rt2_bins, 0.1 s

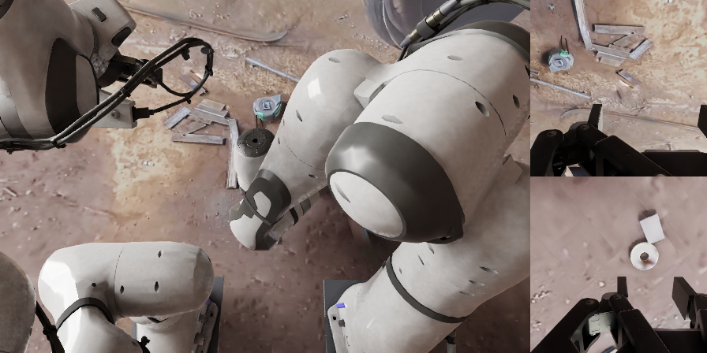R 234 30 70, -2 -2 -100, -77 64 0, 48. L 343 269 443, 47 -1 -88, 3 100 0, 89. Camera -114 -2 969, 45 3 -89, 3 -100 -2

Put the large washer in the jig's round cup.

0 128 128 128 128 128 128 115 128 128 128 128 128 128 0
